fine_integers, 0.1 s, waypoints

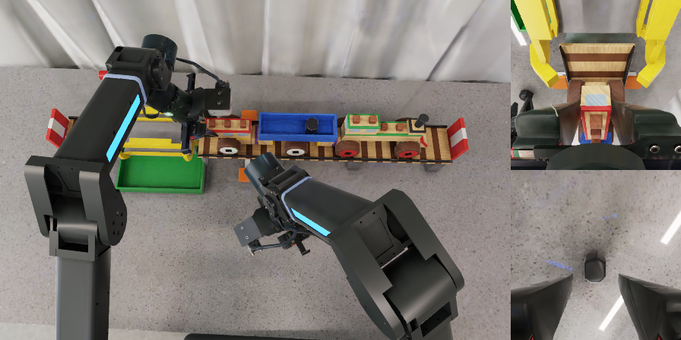R 311 -50 39, -1 -1 -100, -90 -44 1, 47. L 497 95 130, -2 -52 -85, 100 -4 0, 31. Camera 150 3 845, 33 1 -94, -1 -100 -1
31101,-4957,3909,26545,-16563,30,4698,49694,9476,12982,19548,18740,-5501,3134

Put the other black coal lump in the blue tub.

31258,-5041,2369,26783,-16284,82,4812,49693,9493,12982,19588,18686,-5547,0
